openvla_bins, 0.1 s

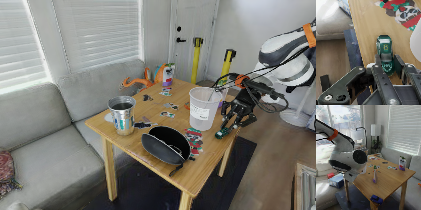R 256 86 667, -57 82 1, -61 -43 67, 26. Camera 441, 1 -85 -53

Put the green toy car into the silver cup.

128 126 127 128 128 128 29
